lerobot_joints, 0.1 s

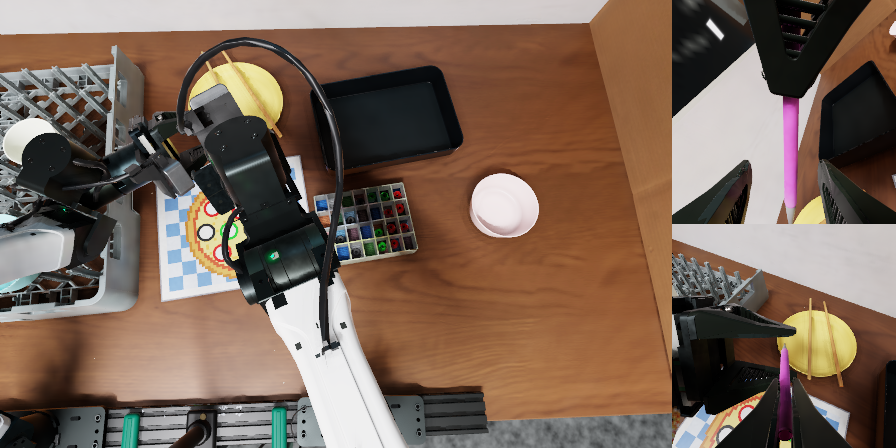R joints 23 76 55 -8 -9 -4, 378 -73 237, 74 46 -48, 52 -85 -1, 6. L joints -23 114 52 63 40 50, 420 -44 200, 46 -89 3, -54 -31 -78, 40. Camera 135 -204 699, 27 -3 -96, -4 -100 2
{"right_j1.pos": 22.9, "right_j2.pos": 76.4, "right_j3.pos": 54.6, "right_j4.pos": -7.9, "right_j5.pos": -8.7, "right_j6.pos": -4.0, "right_grip.pos": 7, "left_j1.pos": -23.4, "left_j2.pos": 113.8, "left_j3.pos": 52.5, "left_j4.pos": 63.4, "left_j5.pos": 39.7, "left_j6.pos": 49.5, "left_grip.pos": 44}

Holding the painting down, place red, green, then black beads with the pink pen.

{"right_j1.pos": 22.9, "right_j2.pos": 76.4, "right_j3.pos": 54.6, "right_j4.pos": -7.9, "right_j5.pos": -8.7, "right_j6.pos": -4.1, "right_grip.pos": 0, "left_j1.pos": -19.7, "left_j2.pos": 109.0, "left_j3.pos": 44.5, "left_j4.pos": 65.5, "left_j5.pos": 43.2, "left_j6.pos": 48.7, "left_grip.pos": 44}
